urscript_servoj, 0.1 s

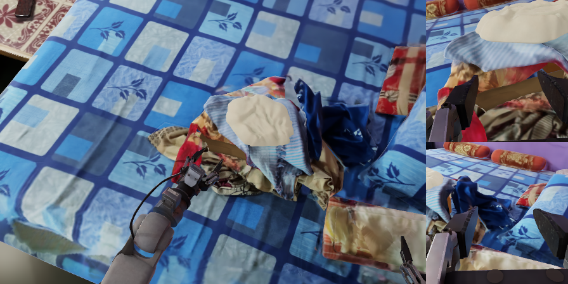R joints -99 57 70 132 37 -26 -25, 438 -311 291, 93 30 -23, 33 -93 13, 60. L joints 76 -72 -30 -117 -12 25 7, 543 213 143, 94 -19 -30, -22 -97 -8, 60. Camera 147 72 1076, 42 15 -89, 33 -94 0
servoj([-1.7279, 0.9914, 1.2133, 2.3115, 0.6487, -0.4465, -0.4422]) # right
rq_move(104) # right
servoj([1.3221, -1.2503, -0.5231, -2.0337, -0.2138, 0.4397, 0.1170]) # left
rq_move(103) # left

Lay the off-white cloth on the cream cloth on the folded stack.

servoj([-1.6761, 0.8145, 1.1089, 2.2537, 0.5723, -0.3655, -0.4705]) # right
rq_move(150) # right
servoj([1.2752, -1.0833, -0.5228, -2.0734, -0.2003, 0.5022, 0.1860]) # left
rq_move(148) # left
